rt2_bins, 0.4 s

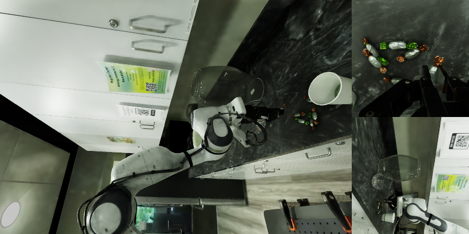R 510 -121 65, 11 -15 -98, 77 63 -1, 18. Camera 131 -597 552, 54 83 -13, 0 -16 -99

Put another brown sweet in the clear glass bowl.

0 139 165 138 138 137 153 255
